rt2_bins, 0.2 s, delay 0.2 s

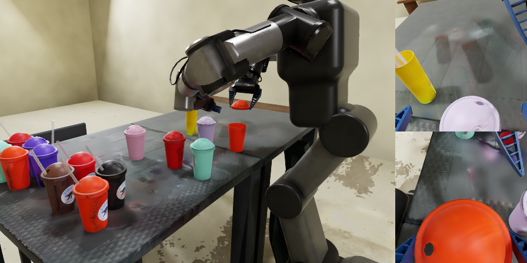R 288 -34 194, -12 65 -75, 98 19 0, 84. L 388 79 194, 31 -88 -35, -95 -25 -20, 100. Camera -309 1040 459, 58 -75 -30, -79 -62 1

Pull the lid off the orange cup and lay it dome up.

0 128 128 128 128 128 128 145 129 118 120 141 142 108 0
